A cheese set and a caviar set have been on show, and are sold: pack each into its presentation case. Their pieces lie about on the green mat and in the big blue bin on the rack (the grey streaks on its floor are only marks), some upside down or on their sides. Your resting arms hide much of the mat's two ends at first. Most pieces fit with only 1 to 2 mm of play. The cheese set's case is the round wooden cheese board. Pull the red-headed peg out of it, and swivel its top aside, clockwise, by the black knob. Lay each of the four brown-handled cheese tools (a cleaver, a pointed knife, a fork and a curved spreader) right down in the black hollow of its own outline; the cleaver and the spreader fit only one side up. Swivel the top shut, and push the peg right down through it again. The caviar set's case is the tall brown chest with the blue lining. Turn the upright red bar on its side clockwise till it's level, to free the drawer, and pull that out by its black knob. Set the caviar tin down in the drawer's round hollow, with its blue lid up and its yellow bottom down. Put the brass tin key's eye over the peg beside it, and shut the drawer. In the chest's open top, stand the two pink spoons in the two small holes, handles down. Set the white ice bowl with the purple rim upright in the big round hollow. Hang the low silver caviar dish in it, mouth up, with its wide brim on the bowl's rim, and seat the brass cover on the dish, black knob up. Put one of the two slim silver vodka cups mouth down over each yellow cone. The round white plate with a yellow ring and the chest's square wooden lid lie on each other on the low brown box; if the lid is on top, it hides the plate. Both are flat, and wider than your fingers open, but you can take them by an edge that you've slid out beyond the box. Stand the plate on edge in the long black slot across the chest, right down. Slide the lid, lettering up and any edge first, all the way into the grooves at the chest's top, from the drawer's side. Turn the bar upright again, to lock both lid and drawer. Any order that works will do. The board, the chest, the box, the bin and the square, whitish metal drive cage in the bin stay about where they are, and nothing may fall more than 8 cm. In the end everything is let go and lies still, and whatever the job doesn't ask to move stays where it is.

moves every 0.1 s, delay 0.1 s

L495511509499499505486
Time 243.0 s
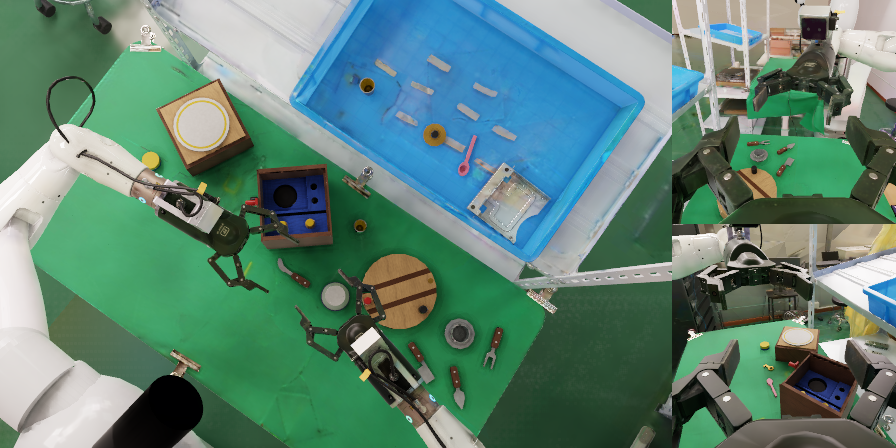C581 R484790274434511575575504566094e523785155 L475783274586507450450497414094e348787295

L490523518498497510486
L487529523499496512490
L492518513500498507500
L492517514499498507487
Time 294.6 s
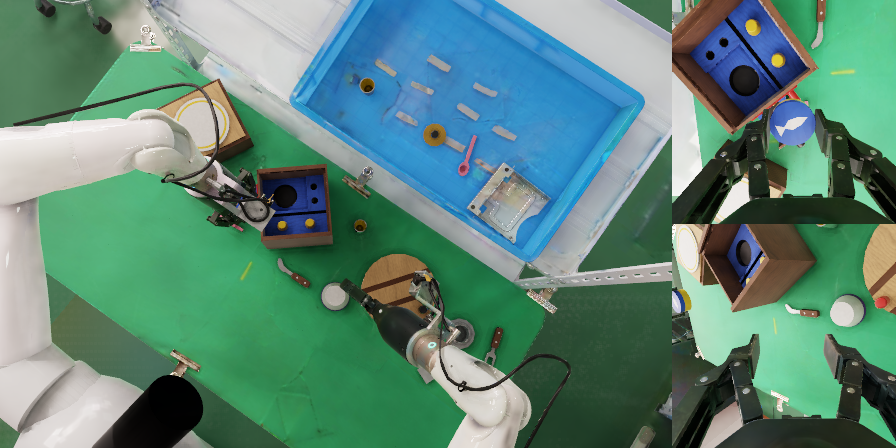C581 R504829271454579542564562454060e535749182 L449831309515599495447504415041e382718305

R512511486496486487500 L481530506493483501490
R512511487496487487500e497479516 L485531509494483500490
R508507492497492492500e497481509 L491521507497490500490
R507503496498493493500 L496522509499491499490
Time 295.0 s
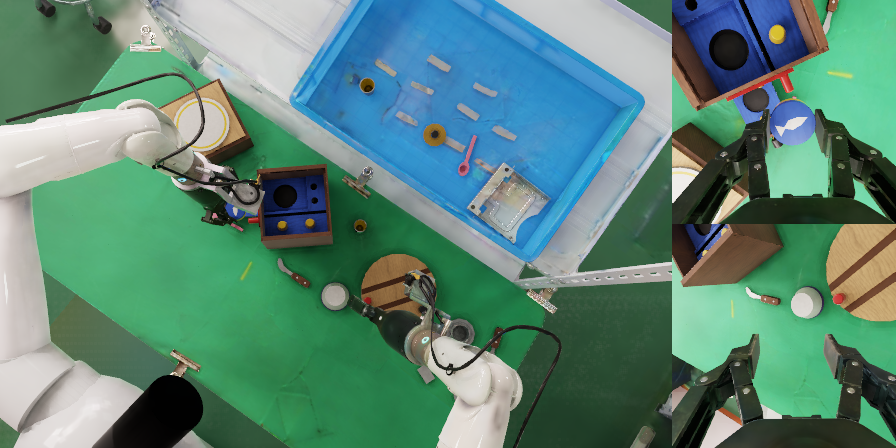C581 R509834264463588529581547463060e534744188 L442842311516598490468495405041e376725308

R509505494497491492500 L502528513499489498490
R508507490496490492500 L498532514499489499490
R509507490496491493500 L505530516501491498490
R509508491497491493500e495486511 L509528516502494498490
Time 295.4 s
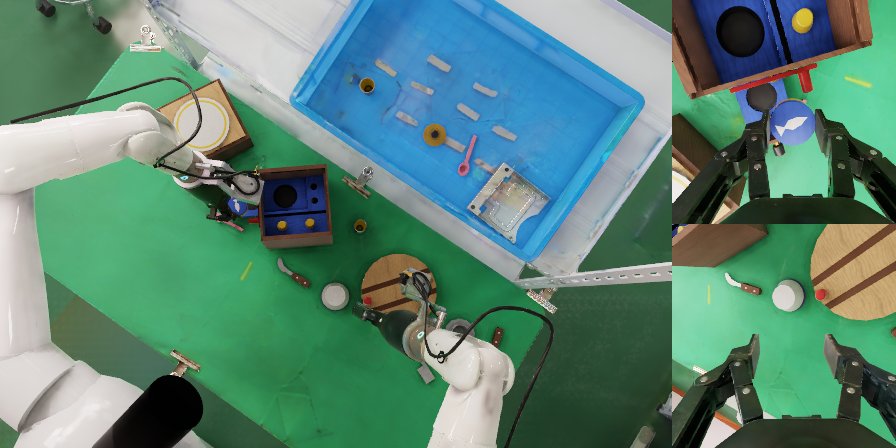C581 R512836261468592522589537472060e533740192 L443853316519598491481495402041e375731310

R508507492497492494500e495484510 L508525514502495498490
R505502497498494495500 L507519511502496498490
R505502498498494496500 L504516507502497499490
R505504497498494496500 L503515505
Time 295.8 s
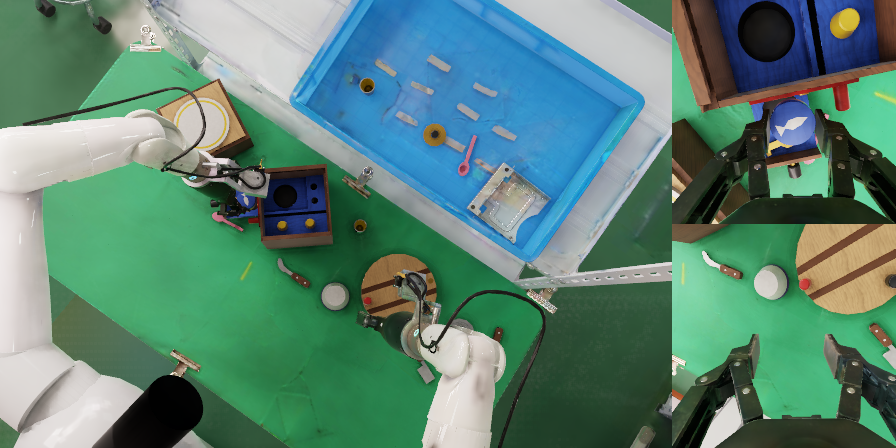C581 R515839258473595515594529480060e532736195 L446863321523597495488498401041e376737311

R505504495498496496500 L502513503e501512502
R504503496498496497500e496489505 L502510503e499511501
R504502498499497498500e496488506 L502508502501499499490
R503500501500497498500 L501507503
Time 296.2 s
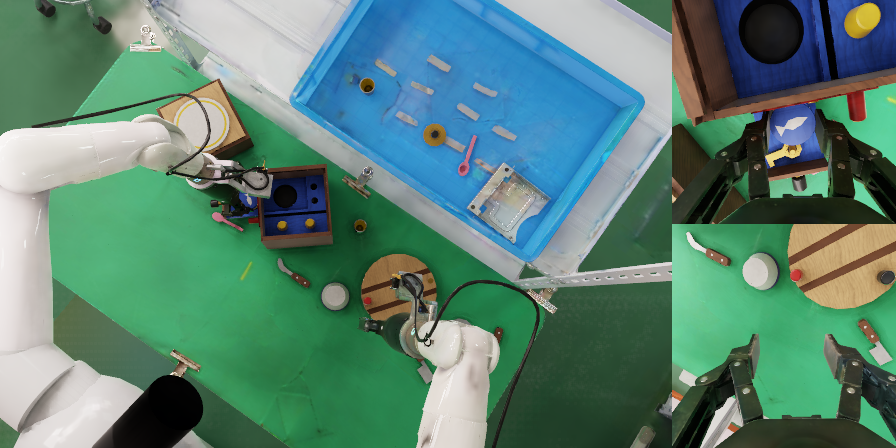C581 R516841255477597510596525485060e531734198 L447868322523597496488499401041e377741312

R502500500499497498500 L500507503
R502501499499497498500 L500508504500499500490
R503502498499497497500 L501507503
R503501498 L501503501
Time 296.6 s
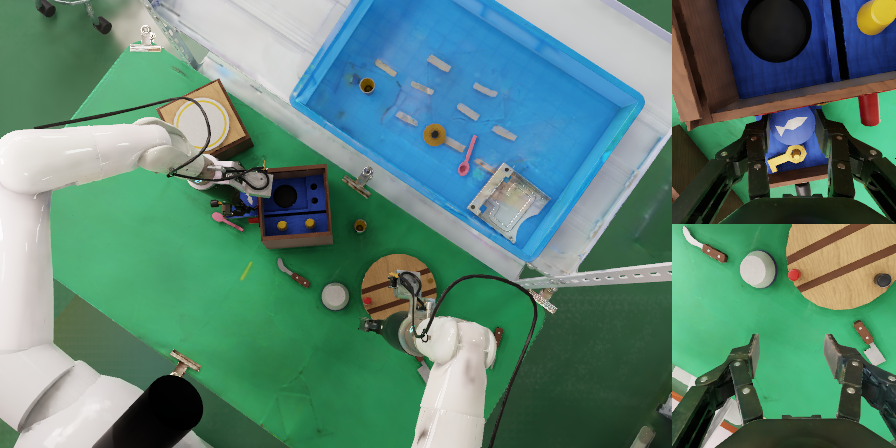C581 R517841255478597508597522488060e530732199 L447871323523597497489500401041e377743312

R502500501e498494502
R502500502e498494502
R500499503
R500499502
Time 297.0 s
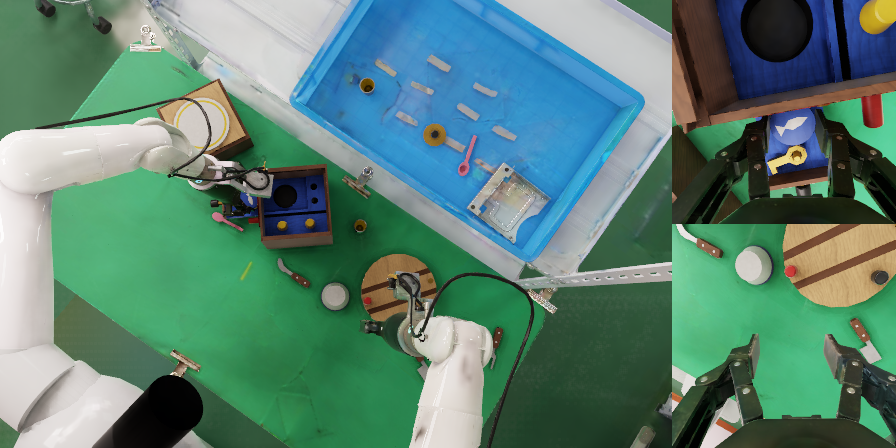C581 R518842254480598507597521489060e529731200 L447871323523597497489500401041e377743312

hold
hold
hold
hold
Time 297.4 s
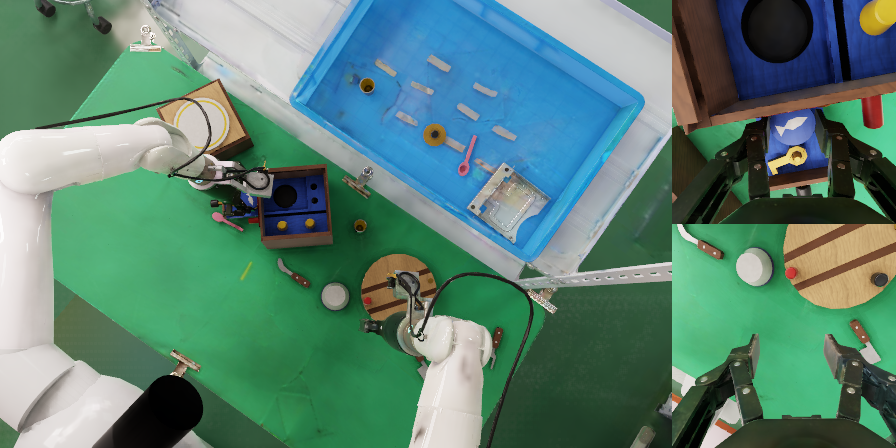C581 R517842255480598508597521490060e529731200 L447871323523597497489500401041e377744312

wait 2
L499502501
L498503502
L498504502
L499503501
L500503500
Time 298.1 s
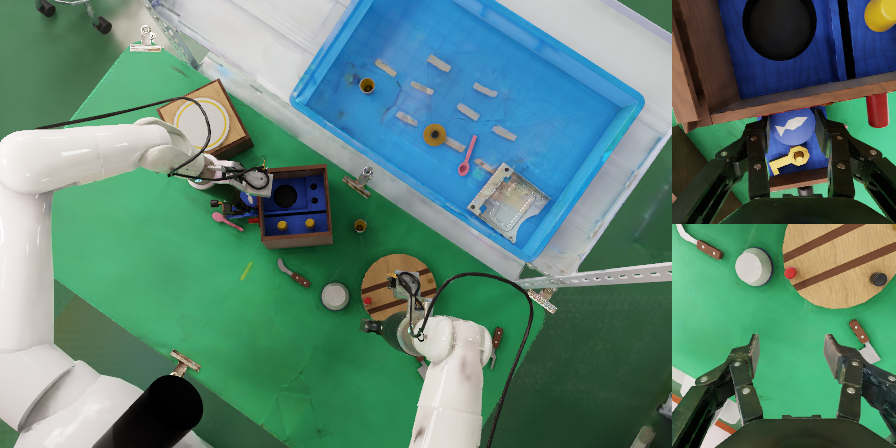C581 R518842255480598508597521490060e529731200 L447872323523597497489500401041e377744312

L500503500
L500503500
L500503500
L500503500
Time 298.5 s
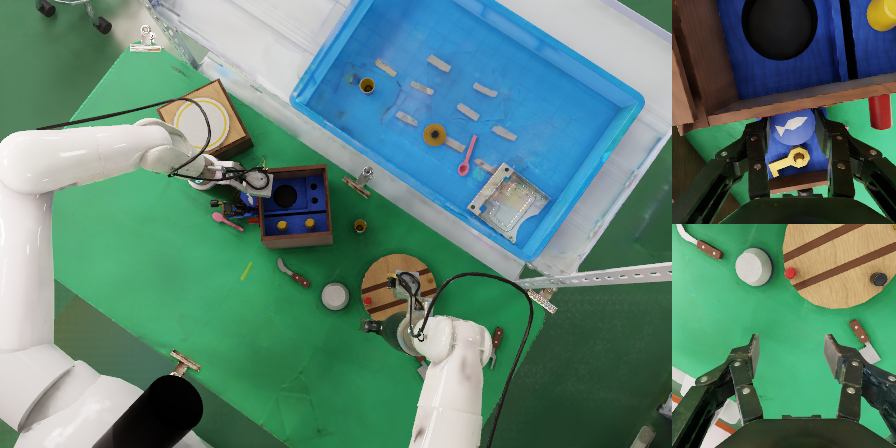C581 R518842255480598508597521490060e529731200 L447873323524597497490500401041e377745312

L500503500
L500504500
L500500500
L500500500
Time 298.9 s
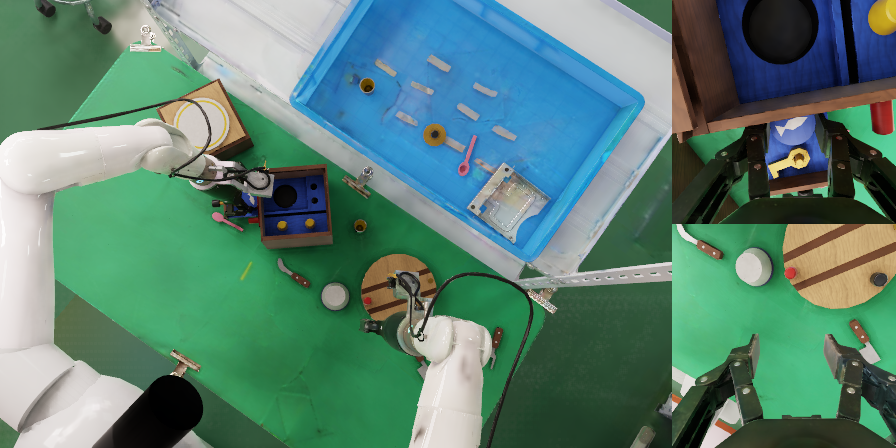C581 R518842255480598508597521490060e529731200 L448873323524597497490500401041e377745312

hold
hold
hold
L496501499
L494502499
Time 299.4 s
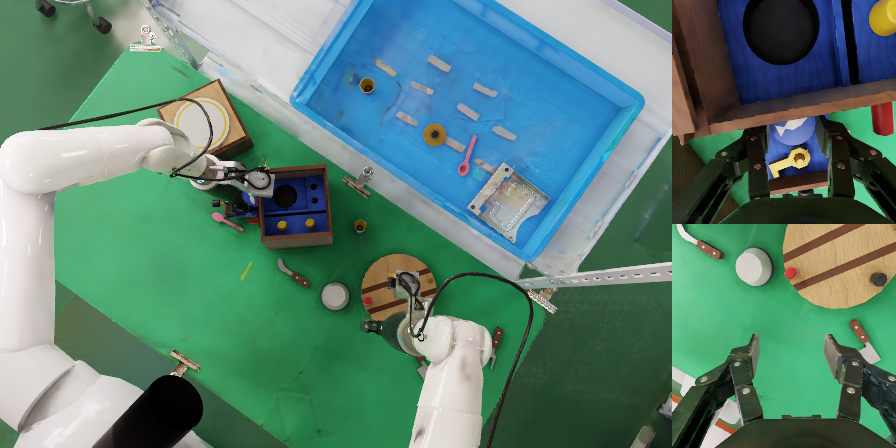C581 R518842255480598508597521490060e529731200 L448873323524597497490500401041e378745312

L495504499
L496505499
L497505499
L496504499
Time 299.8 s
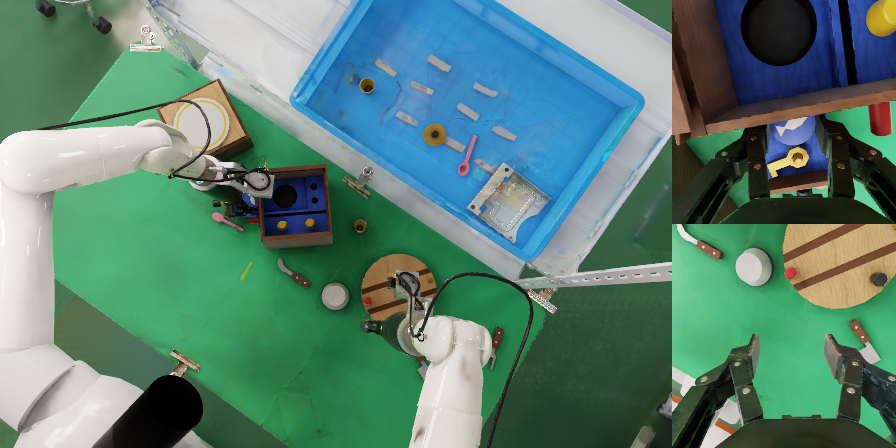C581 R518842255480598508597521490060e529731200 L448873323525597497489500401041e377745312

L496503500
L496502500
L495501501
L495501501
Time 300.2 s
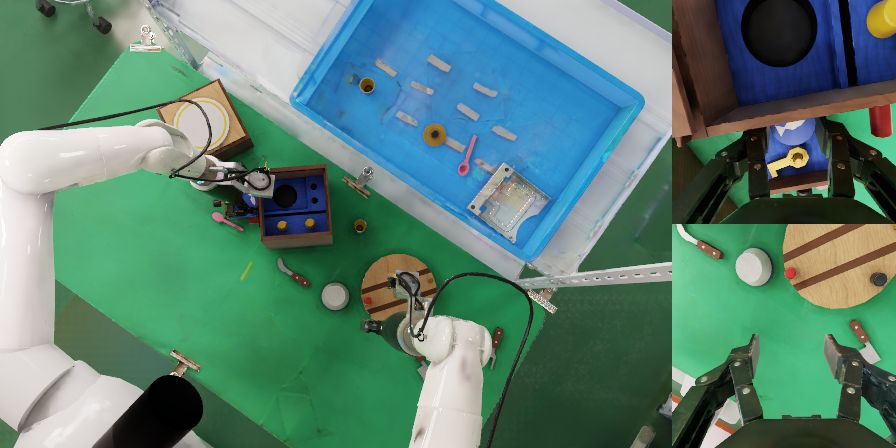C581 R518842255480598508597521490060e529731200 L448873323524597497489500401041e377745312

L495501501
L495501501
L496501501
L497502500
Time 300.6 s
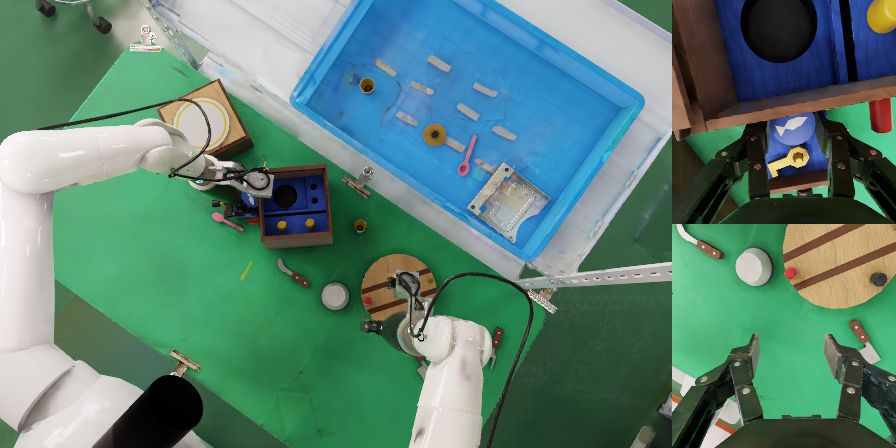C581 R518842255480598508597521490060e529731200 L448873323524597497490500401041e377745312

L497502500
L497502500
L498502500
L498502500
L497502500
L497501500
L500500500
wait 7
L500500500500500500514
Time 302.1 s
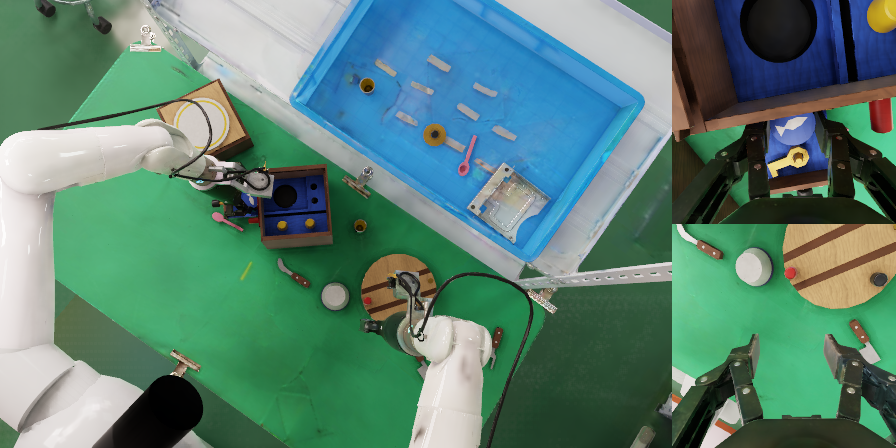C581 R518842255480598508597521490060e529731200 L447873323524597497489500401041e377745312

L500500500500500500512
L500500500500500499509
hold
hold
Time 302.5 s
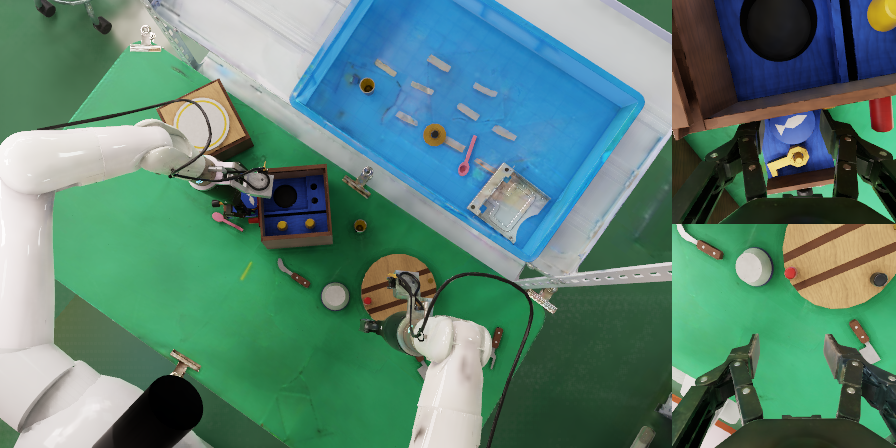C581 R518842255480598508597521490060e529731200 L447873323524597497489500401052e377745312

hold
hold
L499493500
L497487500
L494475502
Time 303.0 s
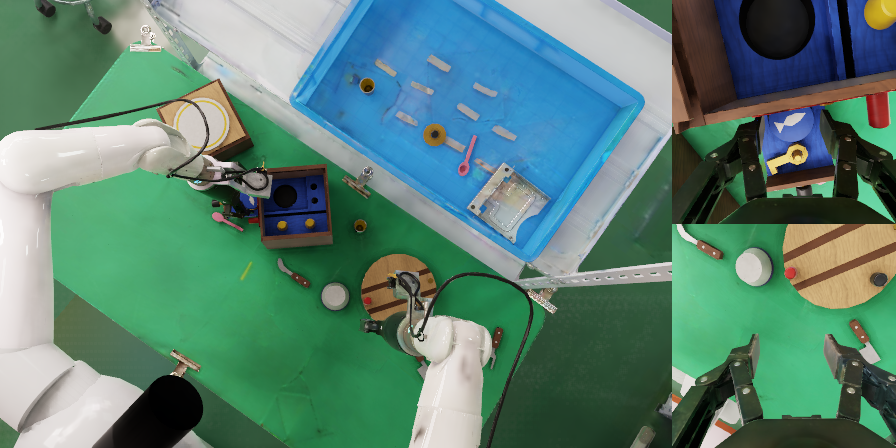C581 R518842255480598508597521490060e529731200 L447872323524597497489500401052e376744312

L491467501
L495477501
L499493500
hold
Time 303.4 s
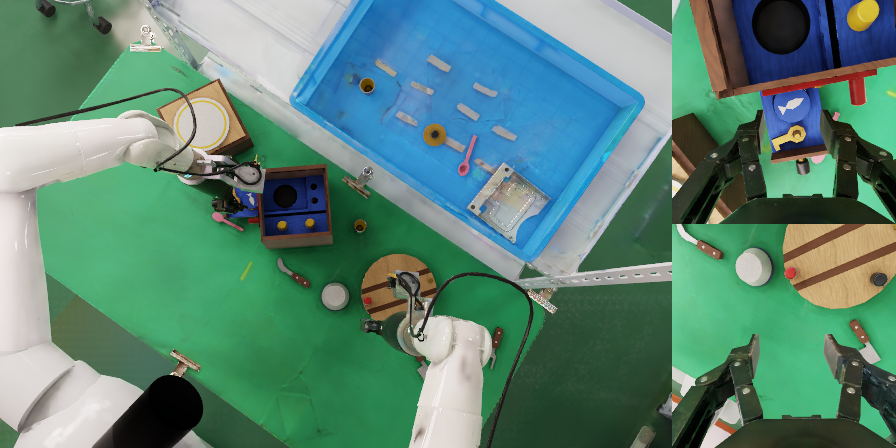C581 R518842255480598508597521490060e529731200 L445863324524597497489500401052e372739311

hold
hold
L485500498497501495460
L470500497495502490460
L467501499494500491460
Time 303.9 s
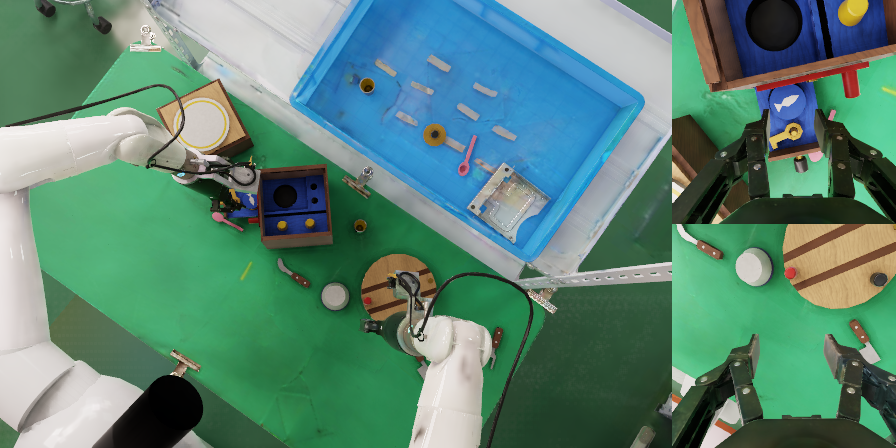C581 R518842255480598508597521490060e529731200 L441863323529596494486498401032e365741310

L471503498496499489478
L470507498498498487493
L466510499498497489500
L472512500500496489500
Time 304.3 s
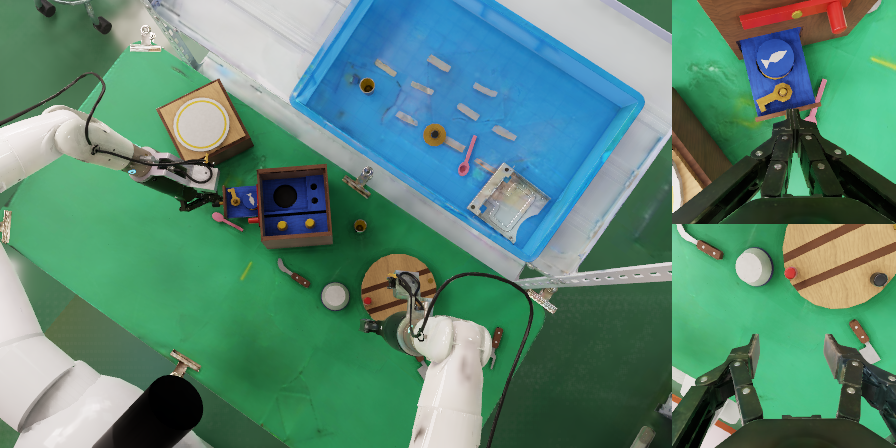C581 R518842255480598508597521490060e529731200 L428865321543589490484497401000e343749304

L473517501501494489500
L474518499501495492500
L492518502500496496500
L508519503500497498500
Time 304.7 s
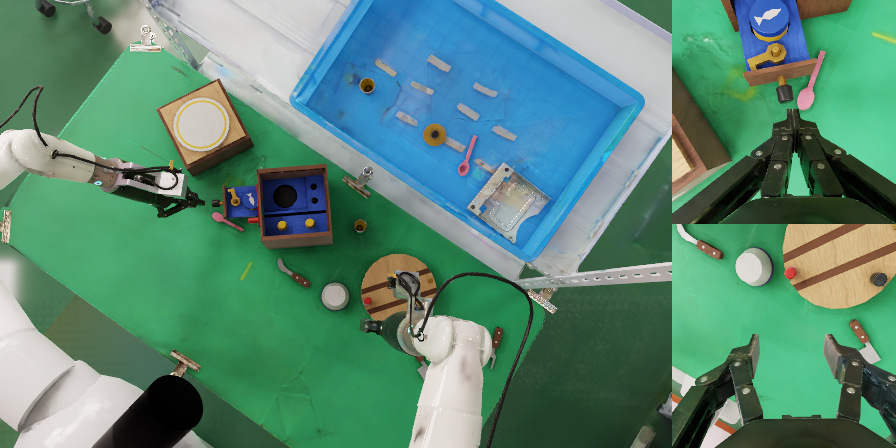C581 R518842255480598508597521490060e529731200 L418872321555583493488500401000e331755297

L521512502
L527504502
L531500502
L531499502
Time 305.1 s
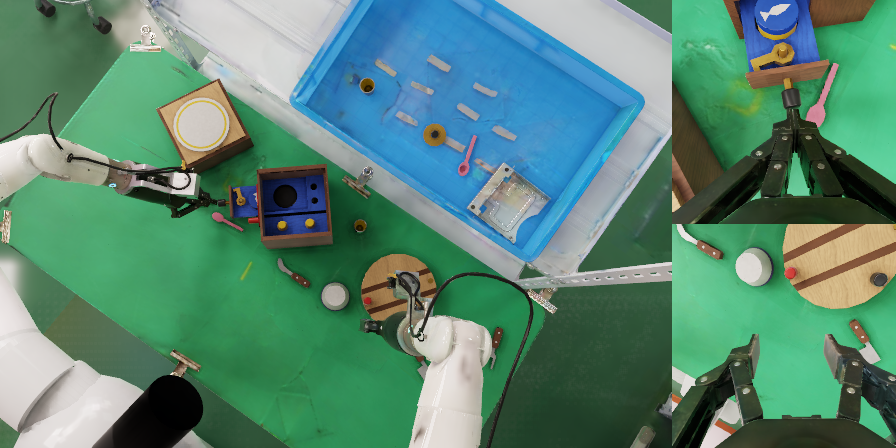C581 R518842255480598508597521490060e529731200 L426875322556583495491500400000e335758299

L530499502
L530500502
L527500502
L523500502
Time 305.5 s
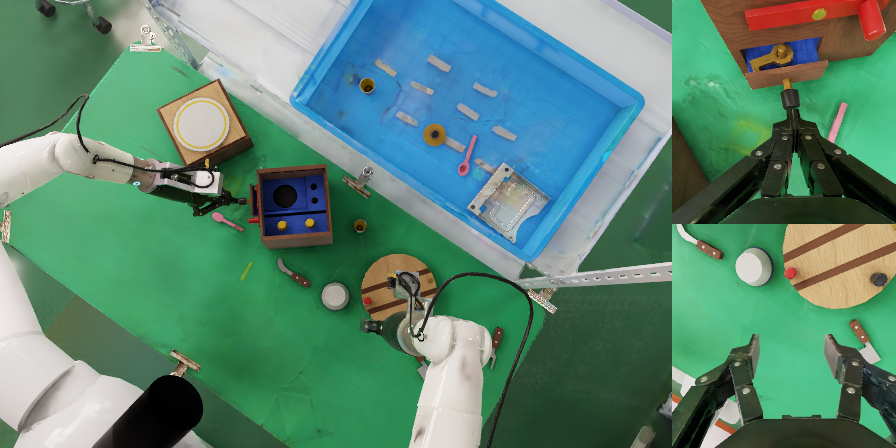C581 R518842255480598508597521490060e529731200 L438875323556582494491500400000e342759303

L517500502
L513500501
L506500501
L504499501
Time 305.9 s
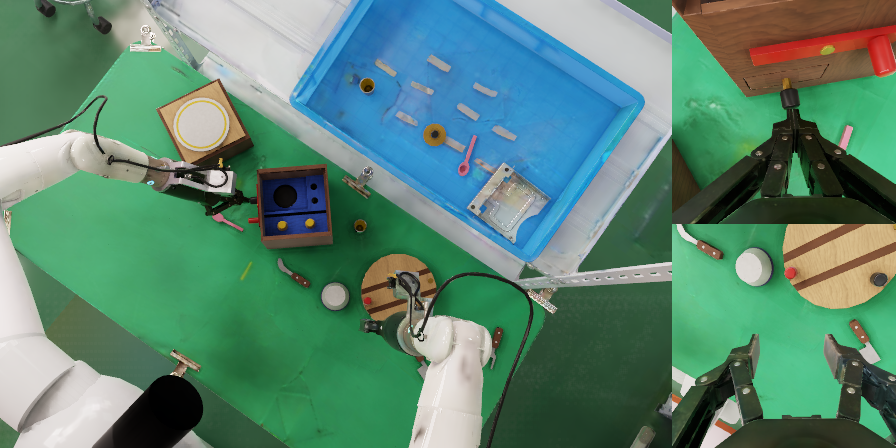C581 R518842255480598508597521490060e529731200 L443876323556583494490500400000e346759305

L489481500
L475463499
L478475501
L491494500
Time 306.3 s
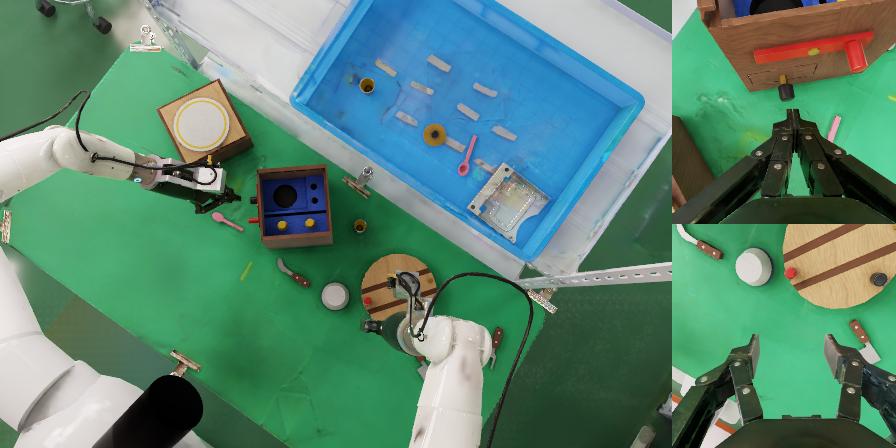C581 R518842255480598508597521490060e529731200 L438867323557582495490500400000e341754303

L498501498
hold
hold
R500506504503493501500
R499513507505485501500
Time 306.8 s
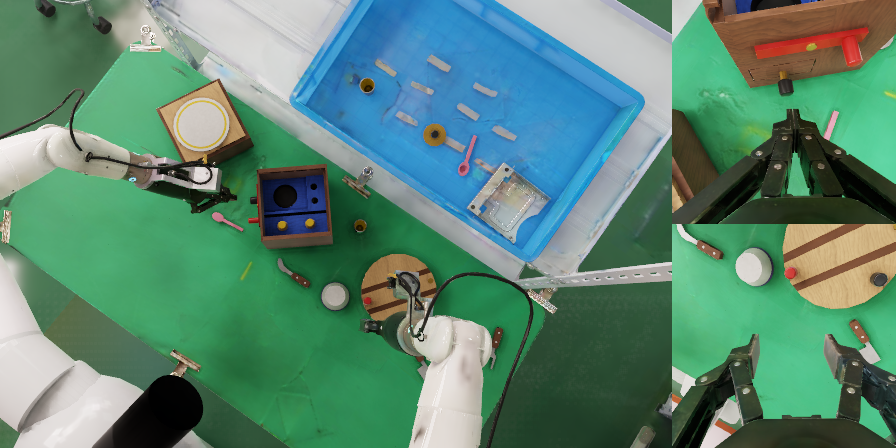C581 R517842255480598508597521492060e529731200 L437867323556582495490500400000e340753303

R499518507506484500494
R499519507507484500494
R500518507507484500492
R500518506506484499495
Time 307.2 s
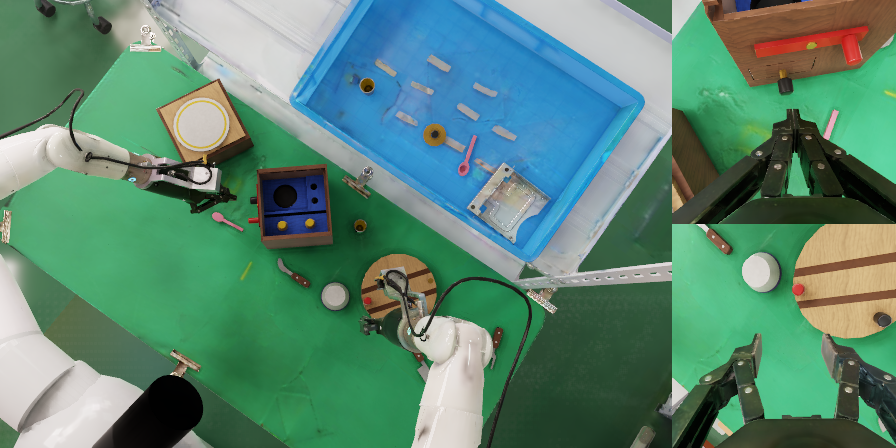C581 R516848259477597512596521519055e531736199 L437867323556582495490500400000e340753303

R499518507507484499494
R499519507507484499500
R500519506507484499494
R500518507507484498495
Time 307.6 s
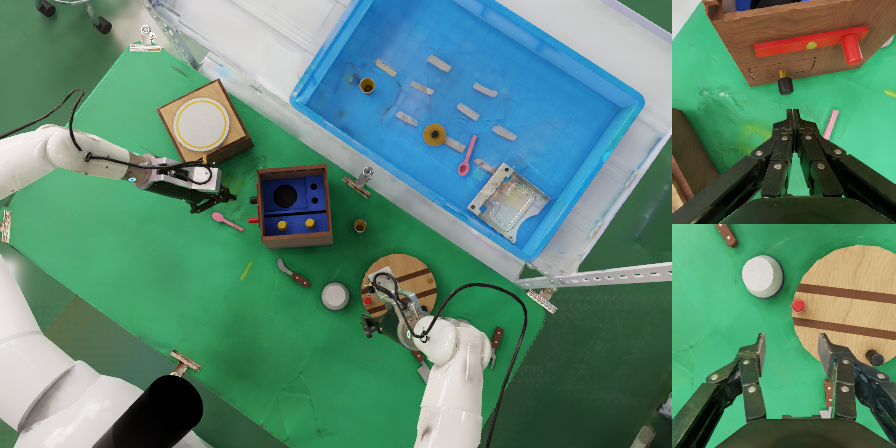C581 R516855263475596516588516544049e532742198 L437867323556582495490500400000e340753303

R500517506507486498493
R499515505506488498495
R500513503504491498500
R500507501502495499500
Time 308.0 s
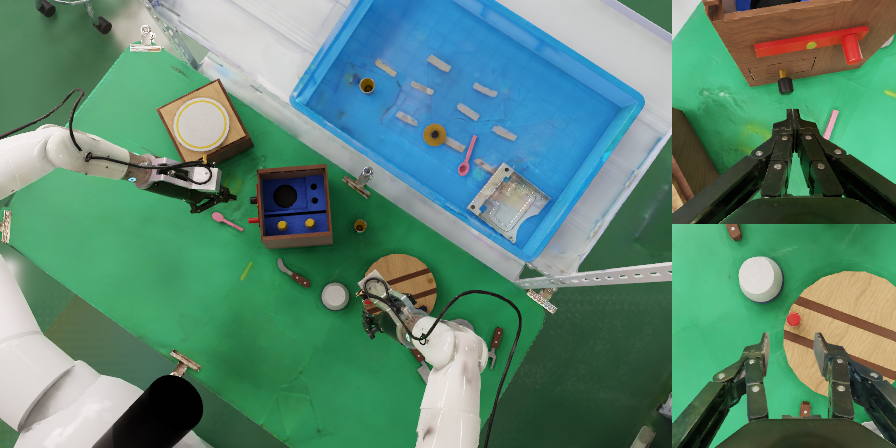C581 R515861266474595520578508562042e532747197 L437867323556582495490500400000e340753303

R500505501502496500500
R501506503503494499500
R501508502503494499500
R500508502503494499500
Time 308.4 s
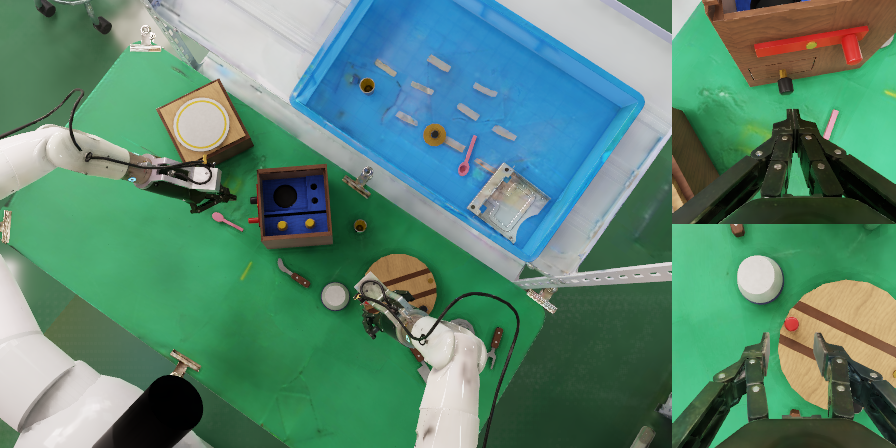C581 R515863267474594521572505569042e532749197 L437867323556582495490500400000e340753303

R501508502503495499500
R501505501502497499500
R501503499
hold
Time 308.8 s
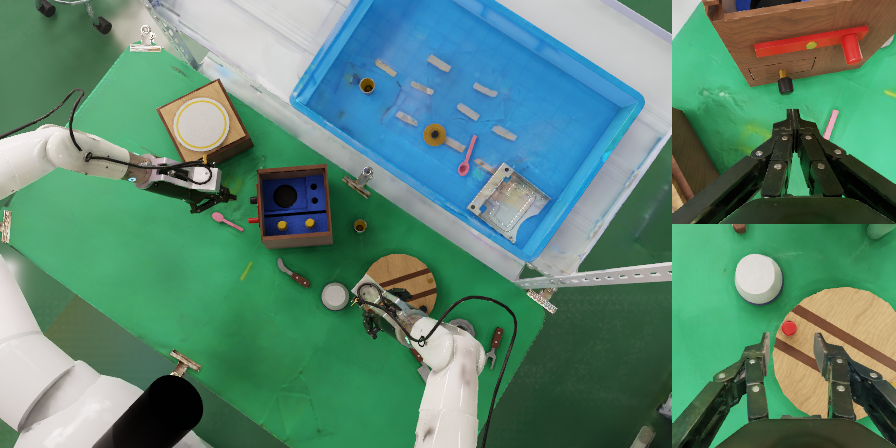C581 R514865268474594523568501573042e533751196 L437867323556582495490500400000e340753303

hold
hold
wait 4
R497511502
R493523503
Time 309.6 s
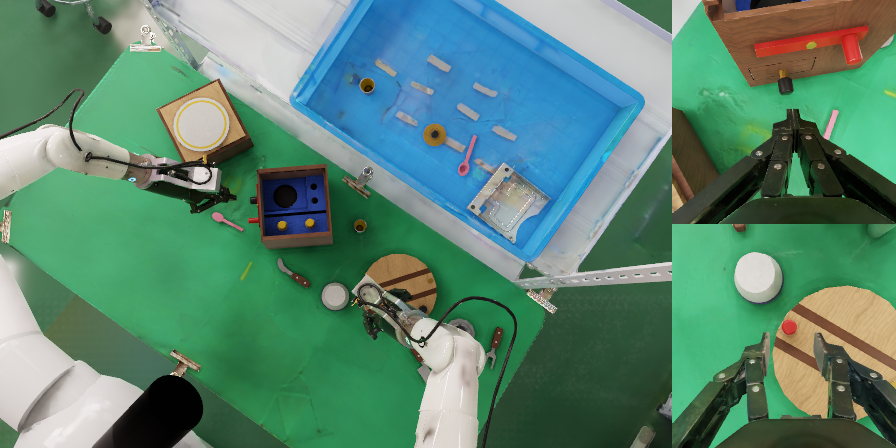C581 R515866268474594523568501573042e533752196 L437867323556582495490500400000e340753303

R491527503
R492523503
R495513502
R496505500499499500465
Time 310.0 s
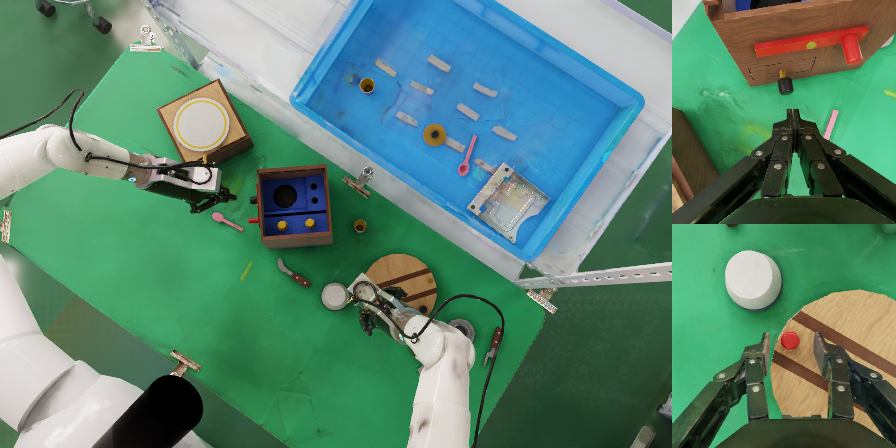C581 R513875269474594523568501573042e532756198 L437867323556582495490500400000e340753303

R499501500499499500465
R498500500500500500476
R498500500500500500491
R499500500500500500491
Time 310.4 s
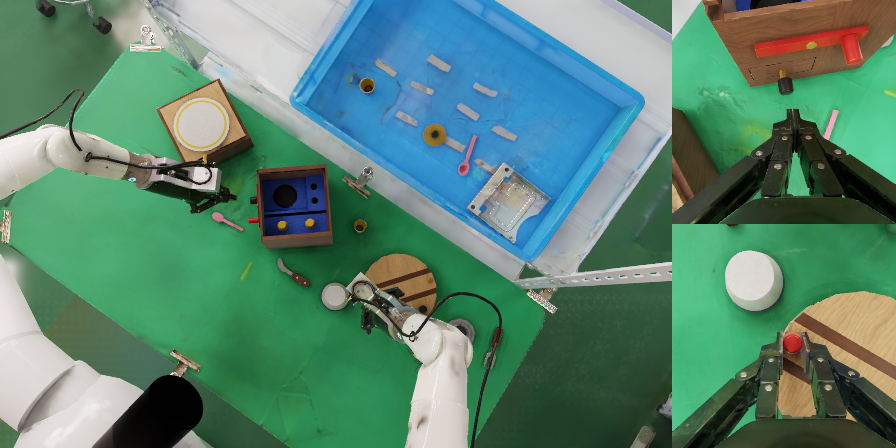C581 R512875269474594523568501573017e531757199 L437867323556582495490500400000e340753303

R499500500500500500491
R499484500
R499468500
R500475501
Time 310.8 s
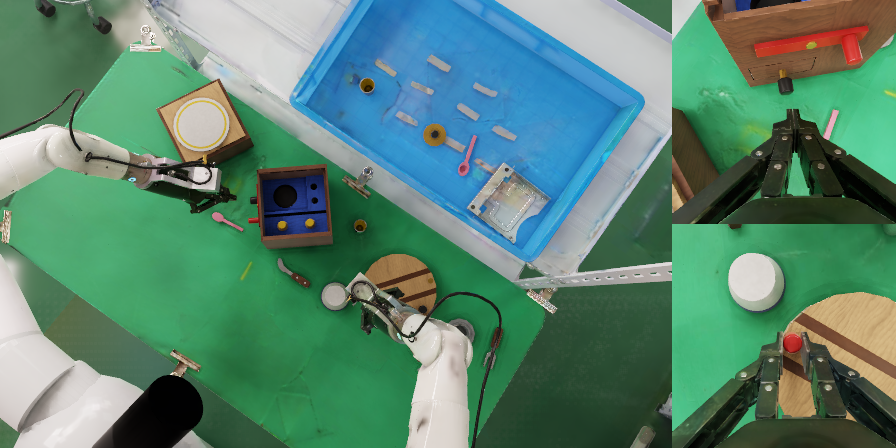C581 R512872269474594522568501573017e532755198 L437867323556582495490500400000e340753303

R501490501
hold
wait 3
R491494509
R480488518499501501490
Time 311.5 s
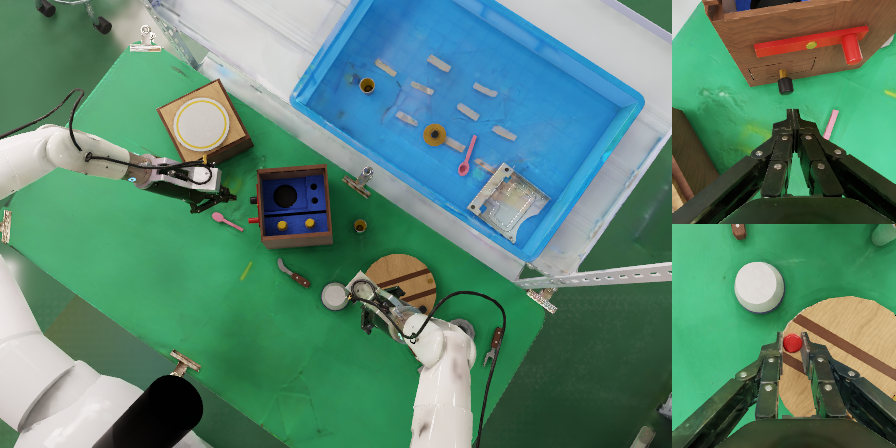C581 R511867270474594523568501573017e532752198 L437867323556582495490500400000e340753303

R474484524
R473491525500500500490
R472497526500501500490
R473501525500501500490
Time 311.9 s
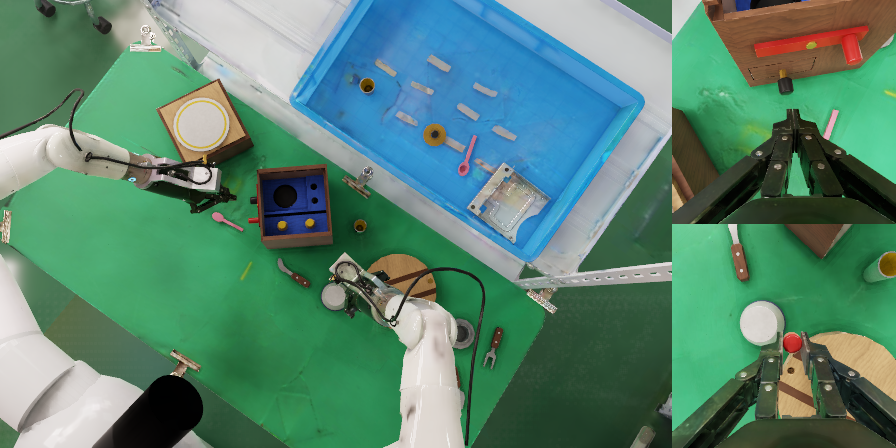C581 R502863278473594522570503571017e529749206 L437867323556582495490500400000e340753303

R474508525501502499490
R478514522501502499490
R479516517500501499490
R484513513
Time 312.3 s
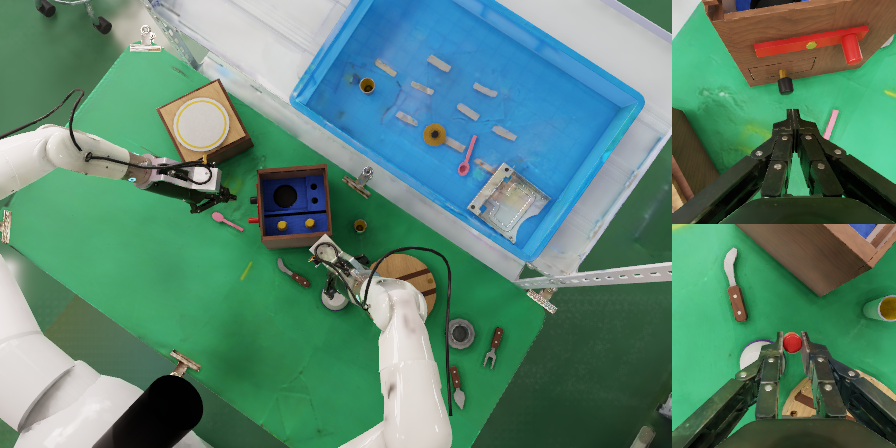C581 R493866287475594524573502568017e525750214 L437867323556582495490500400000e340753303

R489513509e495513507
R495514505501500500490e497514502
R496514500
R497511501
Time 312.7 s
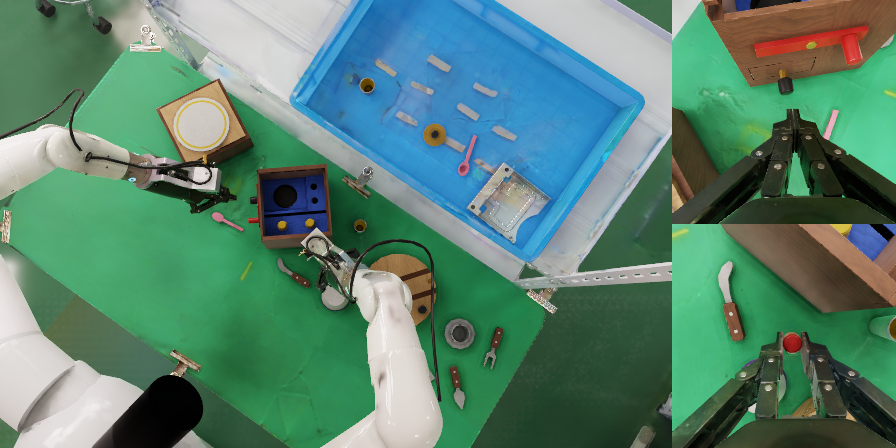C581 R489871290475594524573502568017e522754217 L437867323556582495490500400000e340753303

R498509502
R498509502
R498509501500501500490
R498509501
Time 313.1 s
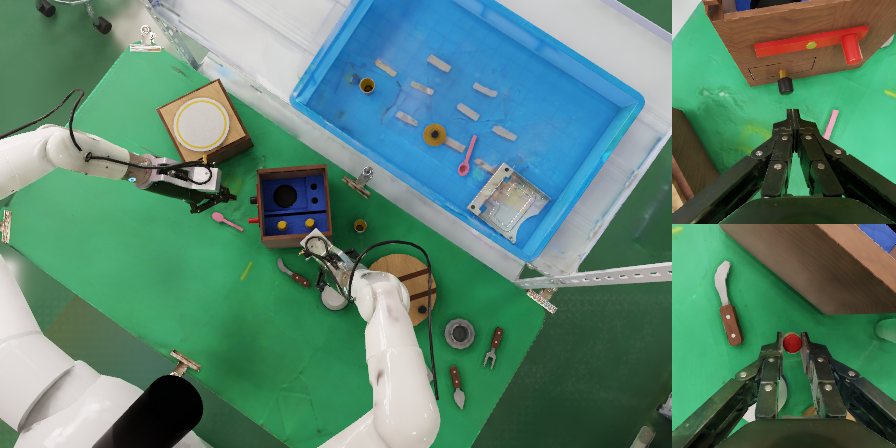C581 R489874291476594525574502567017e522757218 L437867323556582495490500400000e340753303

R497506501
R498503501
R499502501
hold
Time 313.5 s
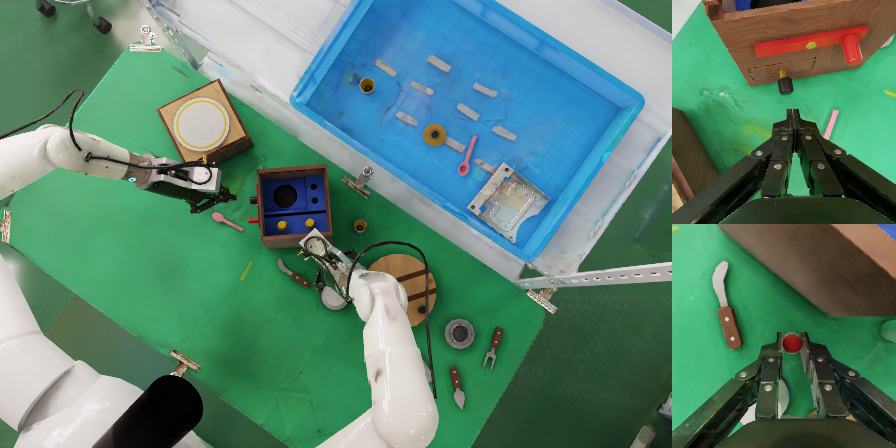C581 R488876291476594525574502567017e521758218 L437867323556582495490500400000e340753303

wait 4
R500502500
R500504500
R500505500
R500504500
R500504500
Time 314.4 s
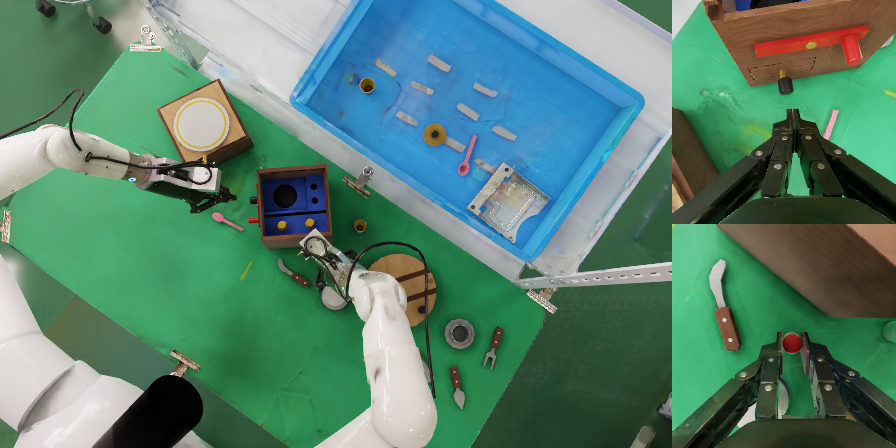C581 R488878291476594525574502567017e521759218 L437867323556582495490500400000e340753303

R500504500
R500503500
R499501500
R500500500
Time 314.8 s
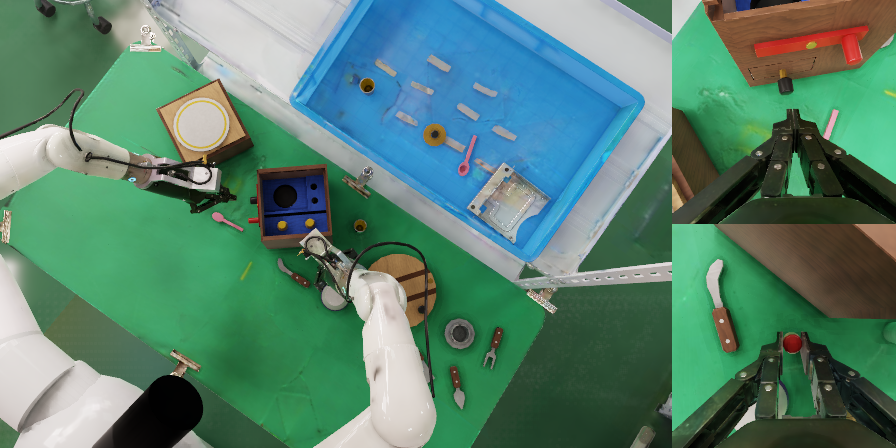C581 R488879292476594525574501567017e521759218 L437867323556582495490500400000e340753303

hold
hold
hold
hold
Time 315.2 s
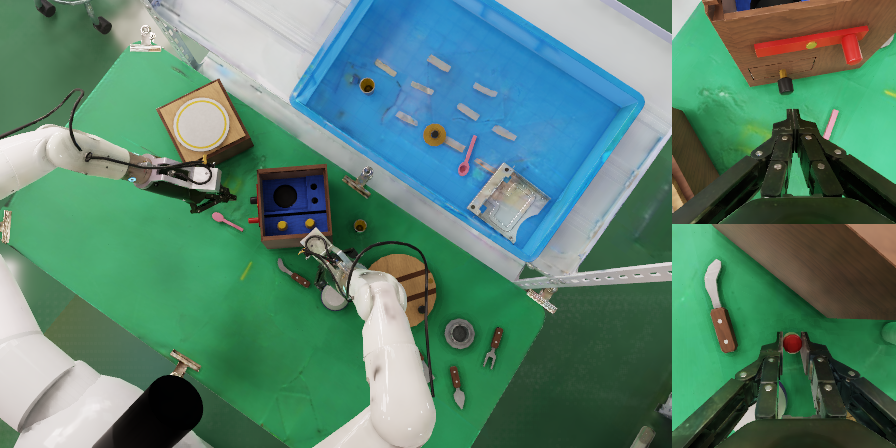C581 R488879292476594525574501567017e521759219 L437867323556582495490500400000e340753303

R499500499500500500517
R499500499500500500517
R500500500500500500514
hold
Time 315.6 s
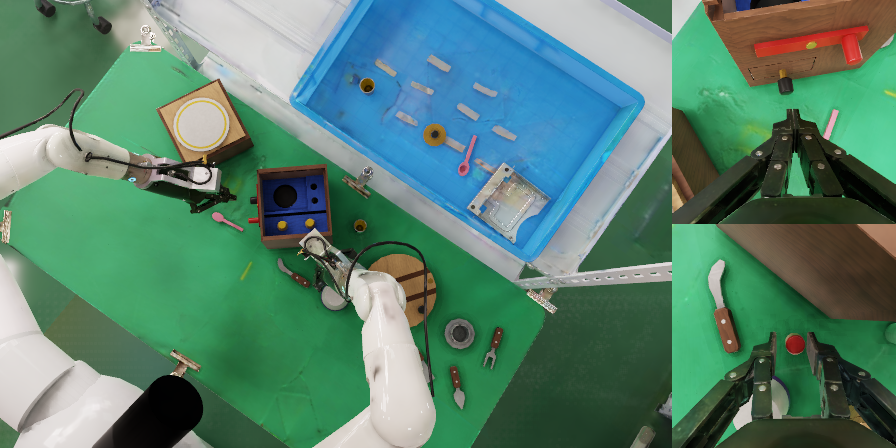C581 R488879291476594525574502567030e521759219 L437867323556582495490500400000e340753303

hold
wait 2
R500494500
R500488500
R501475501
